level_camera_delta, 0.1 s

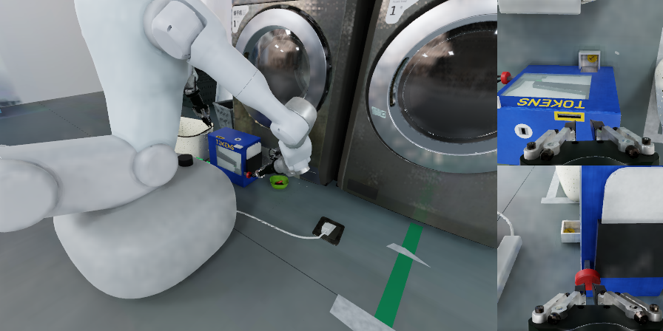R 12 635 1034, -64 57 52, 64 0 77, 9. L -198 417 1157, 32 93 18, -76 15 63, 18. Camera 728, 0 49 87, 100 0 0

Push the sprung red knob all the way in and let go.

R528499479500500500500 L500500500500500500501
